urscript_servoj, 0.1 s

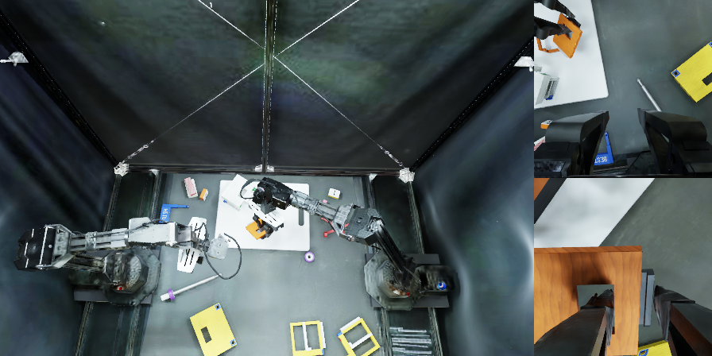R joints -28 37 -28 21 94 113, 143 -7 104, -42 -6 -91, -69 -62 36, 22. L joints 8 -21 21 0 75 19, 46 182 240, 3 -24 -97, -98 19 -7, 33. Camera -177 10 1254, 42 -2 -91, 2 -100 3
servoj([-0.4899, 0.6503, -0.4810, 0.3700, 1.6380, 1.9662]) # right
rq_move(167) # right
servoj([0.1402, -0.3688, 0.3688, -0.0038, 1.3101, 0.3274]) # left
rq_move(121) # left

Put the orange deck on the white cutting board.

servoj([-0.5742, 0.7012, -0.5518, 0.4717, 1.7199, 2.2264]) # right
rq_move(255) # right
rq_move(120) # left
